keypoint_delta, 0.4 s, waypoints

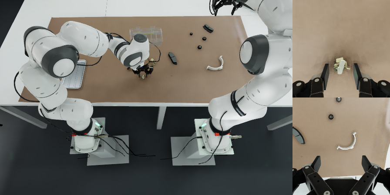R 418 650 819, 6 100 -6, 100 -6 -4, 87. L -40 972 637, 0 100 1, -100 0 2, 45. Camera 987, -2 90 43, 100 2 0

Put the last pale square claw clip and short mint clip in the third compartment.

R500500500496500500504500500 L500501500541499498458499500
